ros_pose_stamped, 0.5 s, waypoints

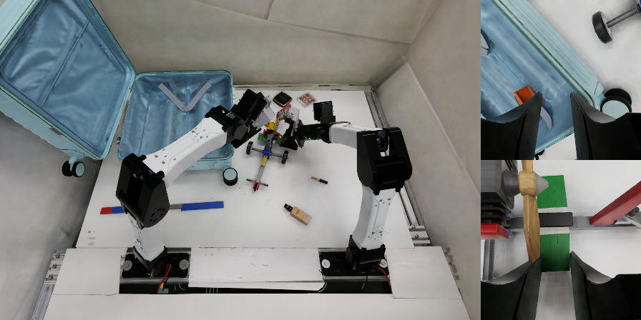R 451 -126 32, 28 81 -51, 94 -33 0, 32. L 382 65 173, 62 -7 -78, -66 -59 -47, 34. Camera -115 39 850, 51 0 -86, -1 -100 -1
right_pose: {position: {x: 0.4512, y: -0.1256, z: 0.0323}, orientation: {x: -0.709, y: -0.501, z: -0.404, w: 0.289}}
right_gripper: {position: 0.0319}
left_pose: {position: {x: 0.3825, y: 0.0645, z: 0.1725}, orientation: {x: -0.836, y: 0.438, z: -0.307, w: 0.120}}
left_gripper: {position: 0.0336}

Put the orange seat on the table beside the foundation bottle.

right_pose: {position: {x: 0.4512, y: -0.1256, z: 0.0327}, orientation: {x: -0.709, y: -0.501, z: -0.404, w: 0.289}}
right_gripper: {position: 0.0214}
left_pose: {position: {x: 0.4088, y: 0.1682, z: 0.1970}, orientation: {x: -0.712, y: 0.682, z: -0.107, w: 0.130}}
left_gripper: {position: 0.0342}
